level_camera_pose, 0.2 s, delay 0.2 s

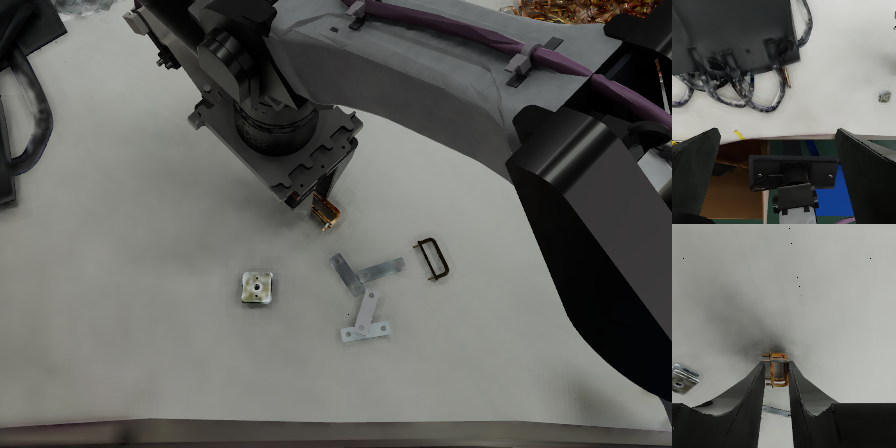R -36 683 280, -10 99 10, 71 0 71, 17. L -307 396 270, 0 90 44, 100 -1 2, 87. Camera 703, -2 94 35, 100 2 0
R491671320490599510571500571017 L423599317500590544600499502087

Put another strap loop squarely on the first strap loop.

R491671320490599510571500571032
